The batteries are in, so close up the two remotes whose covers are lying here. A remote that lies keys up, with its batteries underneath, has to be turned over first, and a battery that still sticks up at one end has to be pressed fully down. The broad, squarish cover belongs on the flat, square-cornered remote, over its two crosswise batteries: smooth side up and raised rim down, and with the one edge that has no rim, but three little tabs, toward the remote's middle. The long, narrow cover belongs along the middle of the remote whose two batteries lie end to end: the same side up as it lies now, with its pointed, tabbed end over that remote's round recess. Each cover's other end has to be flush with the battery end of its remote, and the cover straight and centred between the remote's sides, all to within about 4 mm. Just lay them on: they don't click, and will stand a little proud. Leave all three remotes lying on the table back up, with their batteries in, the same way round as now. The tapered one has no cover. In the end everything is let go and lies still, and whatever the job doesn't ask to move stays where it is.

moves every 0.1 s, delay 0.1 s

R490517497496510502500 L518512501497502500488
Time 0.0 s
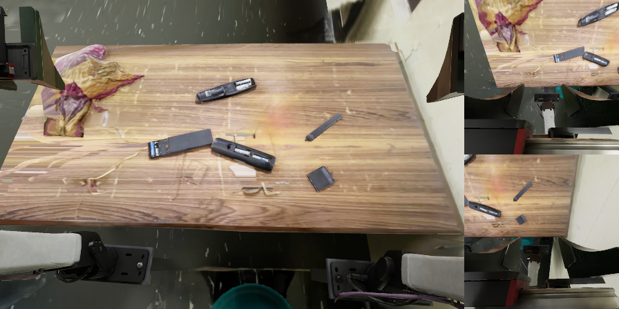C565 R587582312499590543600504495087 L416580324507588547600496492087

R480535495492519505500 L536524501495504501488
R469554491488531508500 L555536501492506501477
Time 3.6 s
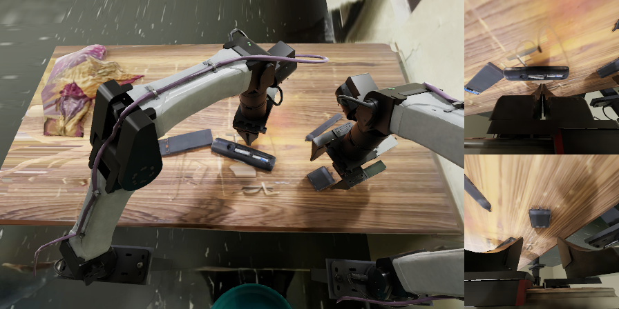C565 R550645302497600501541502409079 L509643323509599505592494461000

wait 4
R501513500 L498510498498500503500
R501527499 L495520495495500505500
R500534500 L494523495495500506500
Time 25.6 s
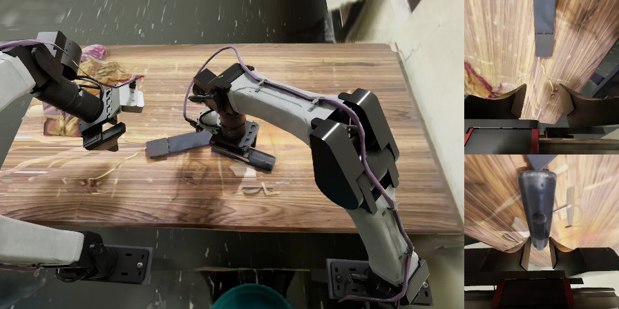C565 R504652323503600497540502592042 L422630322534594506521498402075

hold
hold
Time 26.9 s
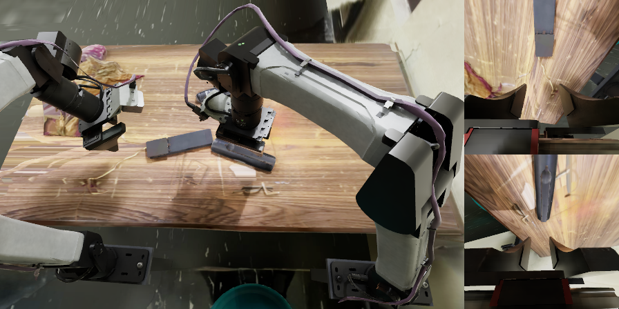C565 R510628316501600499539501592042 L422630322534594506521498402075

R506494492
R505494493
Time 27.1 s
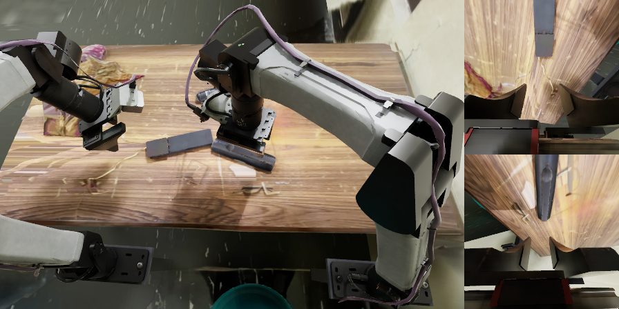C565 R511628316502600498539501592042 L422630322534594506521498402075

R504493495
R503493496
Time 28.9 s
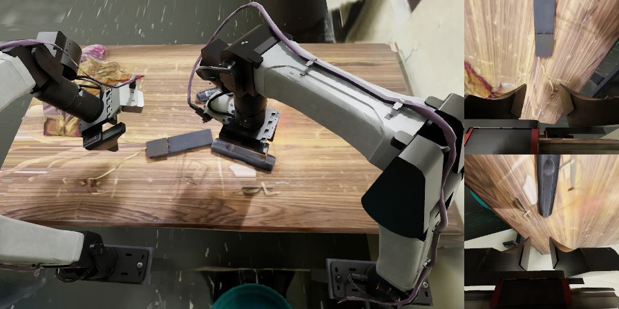C565 R512627314502600497540502592042 L422630322534594506521498402075

done
